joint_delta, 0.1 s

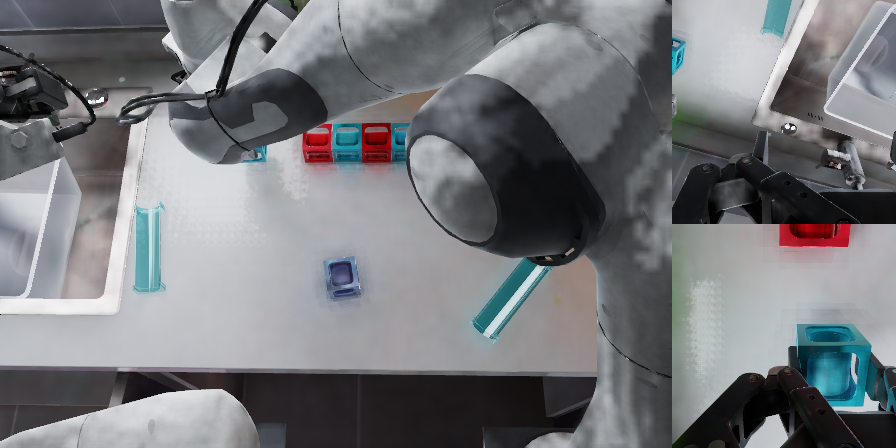R joints 22 35 21 -107 -19 140 -39, 479 198 63, 1 1 -100, -100 -2 -1, 45. L joints 16 -44 10 -158 8 132 -4, 349 402 314, 27 11 -96, -39 92 0, 88. Camera -2 2 912, 37 7 -92, 2 -100 -7

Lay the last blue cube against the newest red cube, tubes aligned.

R491517490514501490488459
